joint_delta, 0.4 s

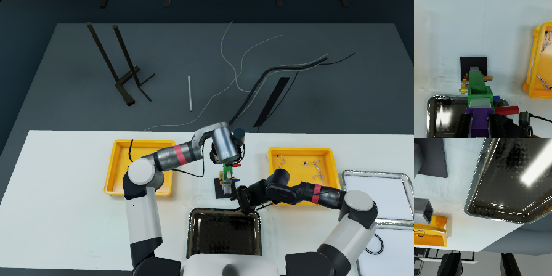R joints -75 -65 72 -113 81 -44 -144, 271 -40 186, -15 60 -79, -96 -28 -3, 35. L joints -113 44 -67 -87 87 87 12, 424 2 353, 17 -9 -98, 9 -99 11, 14. Camera 30 56 1309, 45 3 -89, 3 -100 -2

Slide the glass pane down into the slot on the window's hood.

R500500500500500500500499 L503504500494500499498486
